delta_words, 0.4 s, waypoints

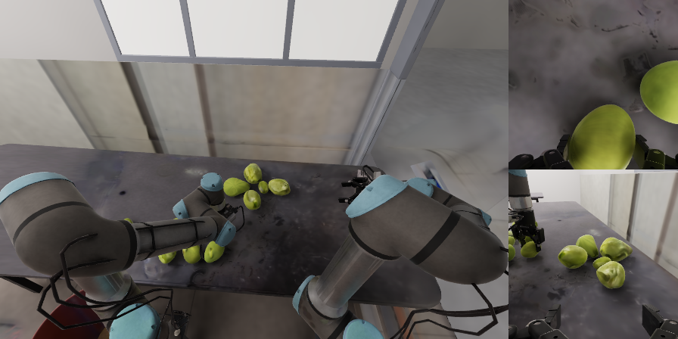R 374 757 611, -81 47 34, 38 -1 92, 87. L -145 909 530, 0 100 0, -65 -1 -76, 70. Camera 949, 1 71 70, 100 -1 0

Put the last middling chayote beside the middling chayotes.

R right 0 tipleft 1 open 1 L away 1 ccw 1 open 18
